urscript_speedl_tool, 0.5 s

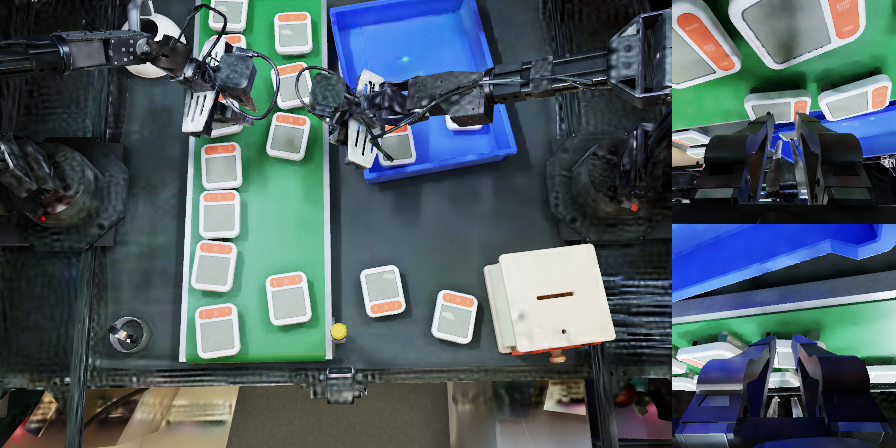R 2 899 380, -58 81 10, -17 0 -98, 11. L -139 874 404, 58 81 -8, 20 -4 98, 15. Camera 989, 0 97 24, 100 0 0

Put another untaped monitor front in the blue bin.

speedl(in_tool([0.014, 0.001, 0.066, -0.01, -0.01, 0.00]), a=5) # right
rq_move(211) # right
speedl(in_tool([0.001, 0.005, 0.068, -0.01, 0.00, -0.01]), a=5) # left
rq_move(194) # left
